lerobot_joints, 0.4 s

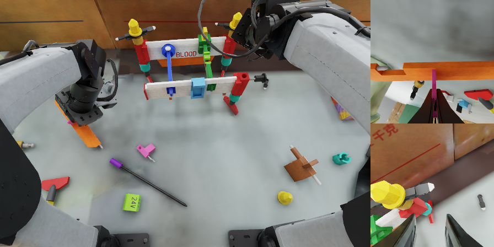R joints 8 99 85 -29 17 35, 487 -181 219, 73 -19 -66, -45 -85 -25, 34. L joints 3 106 76 -60 -36 48, 327 312 92, -4 59 -81, -73 -57 -37, 4. Camera 80 6 553, 43 -1 -90, -3 -100 0
{"right_j1.pos": 7.9, "right_j2.pos": 99.1, "right_j3.pos": 84.6, "right_j4.pos": -28.9, "right_j5.pos": 16.9, "right_j6.pos": 35.1, "right_grip.pos": 35, "left_j1.pos": 2.6, "left_j2.pos": 106.4, "left_j3.pos": 75.6, "left_j4.pos": -60.4, "left_j5.pos": -35.9, "left_j6.pos": 48.4, "left_grip.pos": 4}

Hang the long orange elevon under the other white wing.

{"right_j1.pos": 11.9, "right_j2.pos": 106.5, "right_j3.pos": 96.8, "right_j4.pos": -48.2, "right_j5.pos": 11.3, "right_j6.pos": 26.2, "right_grip.pos": 35, "left_j1.pos": -10.5, "left_j2.pos": 93.9, "left_j3.pos": 68.9, "left_j4.pos": -55.9, "left_j5.pos": -44.2, "left_j6.pos": 27.7, "left_grip.pos": 0}
